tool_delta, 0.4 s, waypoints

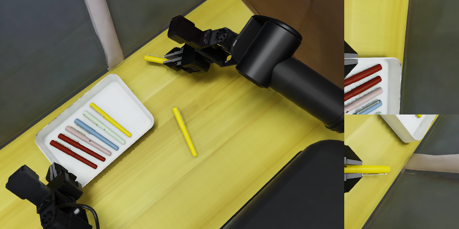R -3 805 328, -66 74 13, 21 1 98, 12. L -283 805 42, -39 73 57, 75 -11 65, 2. Camera 857, 0 98 22, 100 0 0

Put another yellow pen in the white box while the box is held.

R535482484500502499488 L500500500500500500498
